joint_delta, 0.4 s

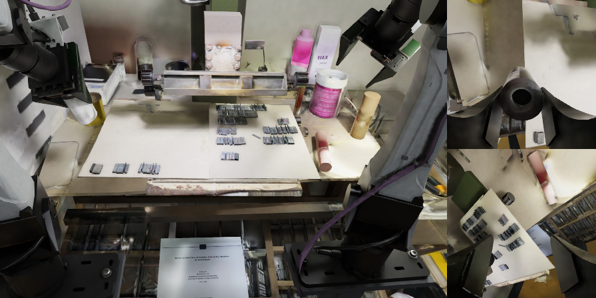R joints -24 92 79 -48 -10 27, 357 -340 275, 51 -3 -86, -65 -66 -36, 76. L joints 14 82 47 -12 23 5, 356 256 207, 70 -23 -67, -9 -97 24, 45. Camera -252 25 544, 78 -11 -61, -10 -99 5

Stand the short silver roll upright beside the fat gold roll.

R475579514593545413499 L497641597537447517455
